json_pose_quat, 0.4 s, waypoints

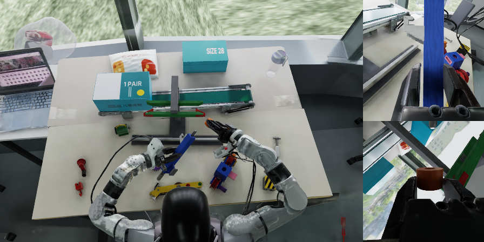R 366 -96 257, 72 64 -28, -25 61 75, 31. L 297 28 145, 35 -90 -27, -86 -42 28, 24. Camera -30 8 1063, 45 0 -90, -3 -100 -2
{"right": {"position": [0.366, -0.096, 0.257], "rotation": [0.414, 0.069, 0.796, 0.435], "gripper": 0.031}, "left": {"position": [0.297, 0.028, 0.145], "rotation": [0.411, 0.718, -0.349, 0.441], "gripper": 0.024}}

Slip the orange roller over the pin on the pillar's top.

{"right": {"position": [0.360, -0.080, 0.253], "rotation": [0.416, 0.035, 0.797, 0.435], "gripper": 0.000}, "left": {"position": [0.301, 0.024, 0.153], "rotation": [0.415, 0.702, -0.355, 0.457], "gripper": 0.000}}
